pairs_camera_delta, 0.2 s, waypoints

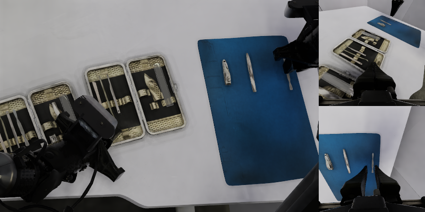R 268 -81 978, -21 33 92, 96 -8 25, 20. L -83 50 871, 46 -22 86, 70 69 -20, 0. Camera 851, 22 -33 -92

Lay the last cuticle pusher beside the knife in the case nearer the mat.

R: position x=+5 y=-1 z=+2 rotation rx=+0.0 ry=-0.3 rz=+0.6 grip=-1 | L: position x=-5 y=+4 z=+4 rotation rx=-1.1 ry=-1.2 rz=-0.2
